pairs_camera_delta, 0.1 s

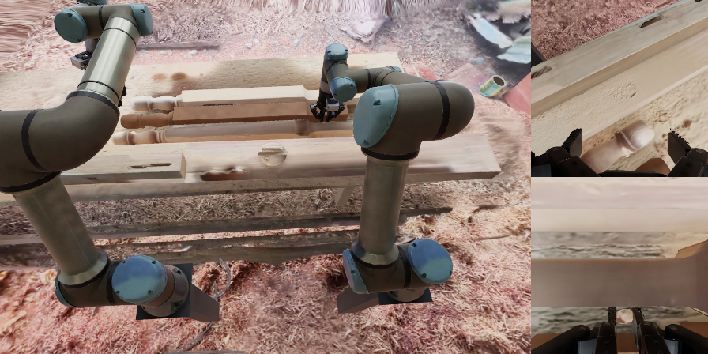R 239 -225 1234, 2 58 82, -100 4 0, 18. L -529 -253 1019, -18 76 62, -88 -41 24, 88. Camera 1017, -2 -48 -88

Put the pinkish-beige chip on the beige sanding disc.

R: position x=-1 y=-12 z=-16 rotation rx=+0.3 ry=+0.0 rz=+0.0 grip=-18 | L: position x=+0 y=+0 z=+0 rotation rx=+0.1 ry=+0.0 rz=-0.1 grip=-1
